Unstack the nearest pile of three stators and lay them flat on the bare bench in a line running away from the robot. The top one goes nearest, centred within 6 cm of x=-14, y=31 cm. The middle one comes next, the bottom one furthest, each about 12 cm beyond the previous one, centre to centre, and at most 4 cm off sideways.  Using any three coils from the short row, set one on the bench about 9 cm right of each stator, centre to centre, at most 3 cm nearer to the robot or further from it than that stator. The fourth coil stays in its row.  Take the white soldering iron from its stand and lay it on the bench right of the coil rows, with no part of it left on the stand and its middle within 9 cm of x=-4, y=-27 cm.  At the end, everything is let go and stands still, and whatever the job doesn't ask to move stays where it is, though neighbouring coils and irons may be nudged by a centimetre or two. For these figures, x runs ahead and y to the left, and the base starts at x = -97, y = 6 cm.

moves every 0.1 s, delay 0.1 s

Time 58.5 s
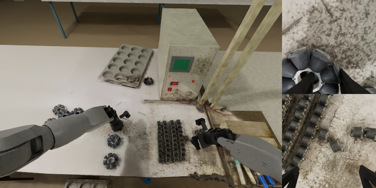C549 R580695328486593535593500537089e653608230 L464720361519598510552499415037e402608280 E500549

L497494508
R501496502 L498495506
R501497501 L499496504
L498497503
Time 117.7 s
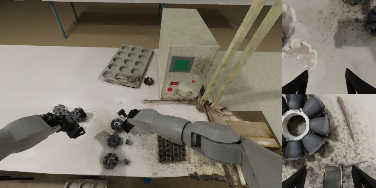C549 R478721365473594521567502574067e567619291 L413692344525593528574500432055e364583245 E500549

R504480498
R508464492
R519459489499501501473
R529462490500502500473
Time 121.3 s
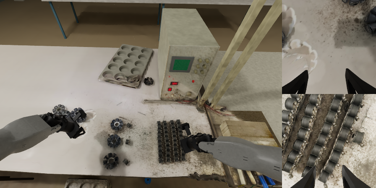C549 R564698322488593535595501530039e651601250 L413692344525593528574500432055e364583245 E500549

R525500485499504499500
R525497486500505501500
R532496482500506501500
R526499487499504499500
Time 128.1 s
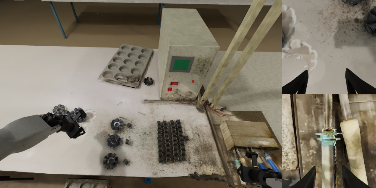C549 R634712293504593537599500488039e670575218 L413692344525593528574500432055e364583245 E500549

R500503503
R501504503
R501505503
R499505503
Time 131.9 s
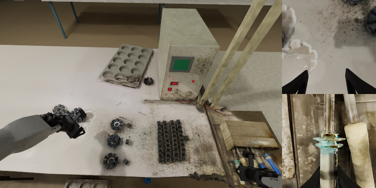C549 R634715294503593537599501489023e670577218 L413692344525593528574500432055e364583244 E500549

R495480468
R496485466
R494490472
R480494486
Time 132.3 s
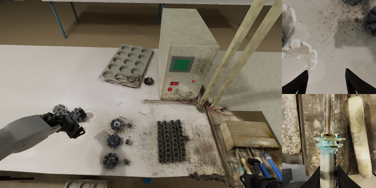C549 R631709281503593537599501489023e671572215 L413692344525593528574500432055e364583245 E500549

R469496497
R459497504
R468497504
R472497509
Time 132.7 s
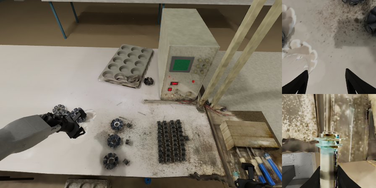C549 R618710279502593536599502489023e670575216 L413692344525593528574500432055e364583245 E500549

R473497514
R465497519501502500490
R471497515
R478497521501503501490
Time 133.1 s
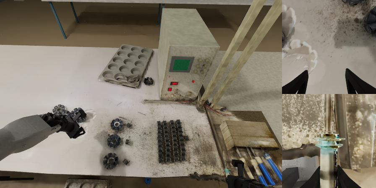C549 R608709284504593537599501487023e668581220 L413692344525593528574500432055e364583245 E500549

R487498529500507499490
R486497539501508499490
R484496530502504501490e491518508
R486497527501504501490e491517508
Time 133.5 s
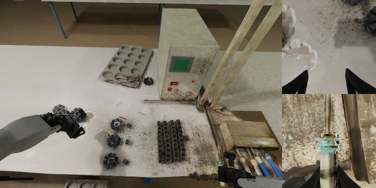C549 R603709296507592537598501478023e665588225 L413692344525593528574500432055e364583244 E500549

R490503523499507500490
R488504529499508500490
R486498528501504501490
R487494532502504500490
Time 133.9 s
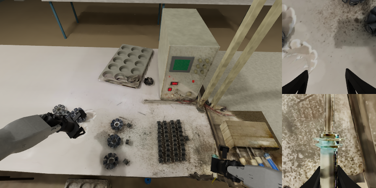C549 R599711304510593535595500470023e661596229 L413692344525593528574500432055e364583245 E500549

R490497534501507499490
R488498540501508500490
R486495531502504501490
R489500525501504501490
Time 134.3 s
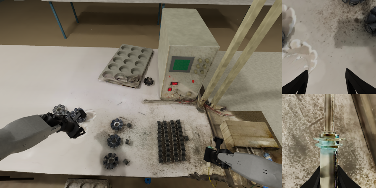C549 R596711315514593533593500462023e656602235 L413692344525593528574500432055e364583245 E500549

R494507521500504500490
R495508523501504499490
R492504521501503500490
R494499514
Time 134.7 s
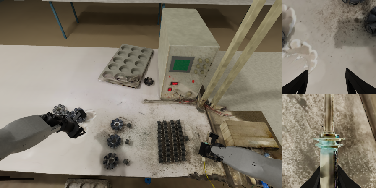C549 R594716321516593532590499457023e652606239 L413692344525593528574500432055e364583245 E500549

R497500509
R501503505e498497508
R501505504e498497508
R500503506
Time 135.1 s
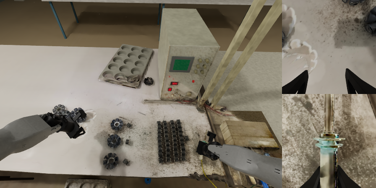C549 R594718322516593532590499457023e650608241 L413692344525593528574500432055e364583245 E500549

R499501506
R499503503
R500504503
R499503502
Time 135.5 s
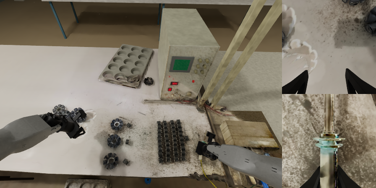C549 R594720324515593532590500457023e650608242 L413692344525593528574500432055e364583245 E500549

R499500502
R499498502e500495505
R500498501e501495505
R501496504
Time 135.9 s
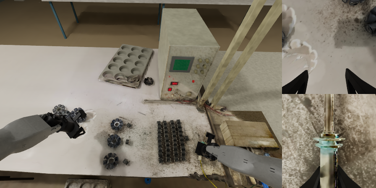C549 R593721323515593533590500457023e649608243 L413692344525593528574500432055e364583245 E500549

R501496503
R501497502
R501498501
hold
hold
R500498500
R500498501
R500497501
R500498500
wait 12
R500498500500500500514
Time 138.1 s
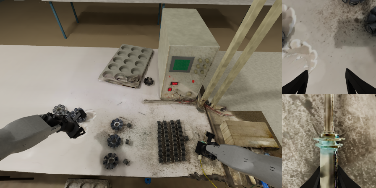C549 R593721324515593533590500457023e649608244 L413692344525593528574500432055e364583245 E500549

R500498500
hold
R500498500500500500493
R500498500500500500491
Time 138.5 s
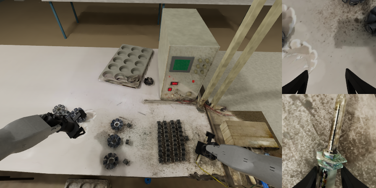C549 R593721324515593533590501457032e649608244 L413692344525593528574500432055e364583245 E500549

R500498500500500500495
hold
hold
hold
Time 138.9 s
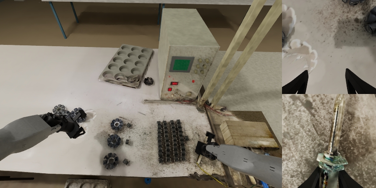C549 R593721324515593533590501457027e649608244 L413692344525593528574500432055e364583245 E500549

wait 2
R500499500500500500533
R500499500500500500533
R500499500500500500520
hold
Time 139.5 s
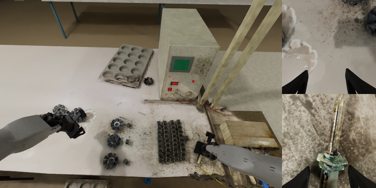C549 R593721324515593533590501457059e649608244 L413692344525593528574500432055e364583245 E500549

hold
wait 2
R498483495
R495469489
R495461487
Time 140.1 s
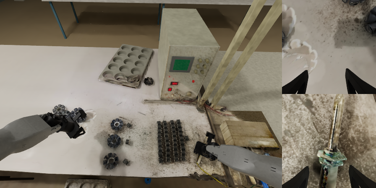C549 R591716321515593533590500457059e651606243 L413692344525593528574500432055e364583245 E500549

R498460490
R497457489
R495455486
R497472492
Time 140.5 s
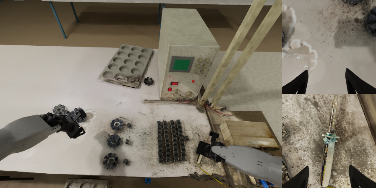C549 R589700316516593533590500457059e656600240 L413692344525593528574500432055e364583245 E500549

R501489499
R502498501
hold
hold
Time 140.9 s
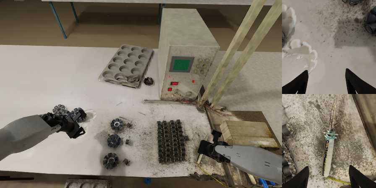C549 R589697316515593534590501457059e658597239 L413692344525593528574500432055e364583245 E500549

hold
hold
hold
hold
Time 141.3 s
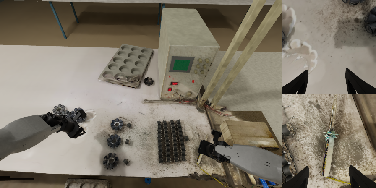C549 R589697316515593534590501457059e658597239 L413692344525593528574500432055e364583245 E500549

hold
hold
hold
hold
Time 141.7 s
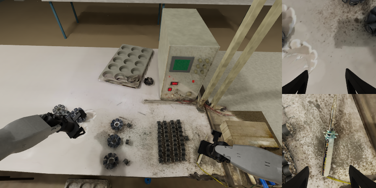C549 R589697316515593534590501457059e658597239 L413692344525593528574500432055e364583245 E500549

hold
hold
hold
hold
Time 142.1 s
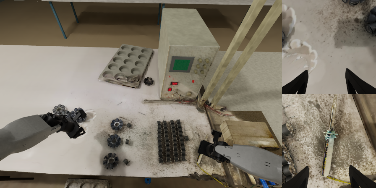C549 R589697316515593534590501457059e658597239 L413692344525593528574500432055e364583245 E500549

done
